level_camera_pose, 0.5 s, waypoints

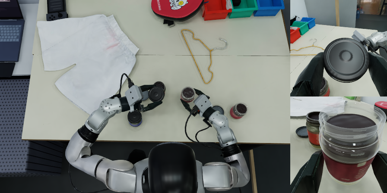R 159 1023 340, -64 26 72, 72 -14 68, 58. L 27 872 293, 93 15 34, 34 1 -94, 55. Camera 1109, -1 95 31, 100 1 0
R540756335436526572572486568058 L507718323593515534534501406055

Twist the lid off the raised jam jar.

R551765339438526574577499564017 L509717327594512532534477409014
